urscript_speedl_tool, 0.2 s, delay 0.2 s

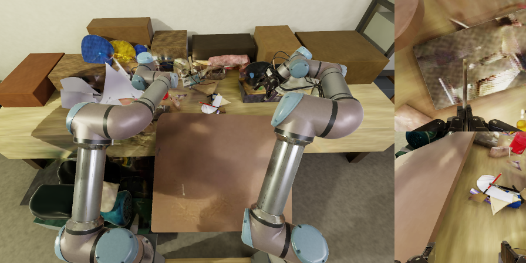R 334 761 875, -55 84 -1, -23 -14 96, 88. L -258 840 949, 7 99 12, -92 1 39, 6. Camera 922, -2 78 63, 100 2 0

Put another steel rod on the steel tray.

speedl(in_tool([0.000, 0.000, 0.000, 0.00, 0.00, 0.00]), a=5) # right
rq_move(0) # right
speedl(in_tool([0.067, 0.100, -0.001, -0.03, 0.04, -0.26]), a=5) # left
rq_move(255) # left
